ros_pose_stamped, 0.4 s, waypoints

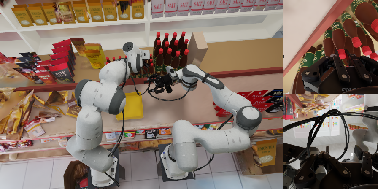R 403 -85 269, -27 96 1, -96 -27 0, 69. L 644 -100 186, 28 -33 -90, 76 65 0, 21. Camera -161 -16 1234, 47 -3 -88, -8 -100 -1
right_pose: {position: {x: 0.4027, y: -0.0853, z: 0.2690}, orientation: {x: -0.561, y: 0.427, z: 0.566, w: 0.427}}
right_gripper: {position: 0.0686}
left_pose: {position: {x: 0.6443, y: -0.0996, z: 0.1864}, orientation: {x: 0.407, y: 0.887, z: -0.093, w: 0.200}}
left_gripper: {position: 0.0210}

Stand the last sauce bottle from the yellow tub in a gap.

right_gripper: {position: 0.0682}
left_pose: {position: {x: 0.6444, y: -0.0998, z: 0.1792}, orientation: {x: 0.407, y: 0.886, z: -0.093, w: 0.202}}
left_gripper: {position: 0.0000}
